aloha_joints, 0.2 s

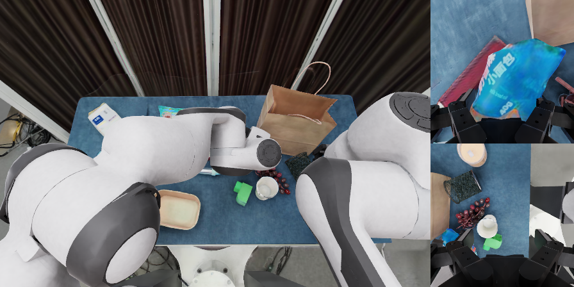R joints -1 -41 -1 -154 0 112 45, 320 -255 302, -3 1 -100, -100 2 3, 85. L joints -15 34 -22 -117 62 145 -110, 500 -95 29, 33 15 -93, -33 -91 -26, 72. Camera 175 -19 872, 41 1 -91, 2 -100 -1
[-0.270, 0.602, -0.391, -2.047, 1.084, 2.539, -1.917, 0.85, -0.014, -0.713, -0.010, -2.695, 0.002, 1.950, 0.788, 1.00]

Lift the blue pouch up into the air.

[-0.270, 0.602, -0.391, -2.046, 1.080, 2.539, -1.917, 0.53, -0.014, -0.713, -0.010, -2.695, 0.002, 1.950, 0.788, 1.00]
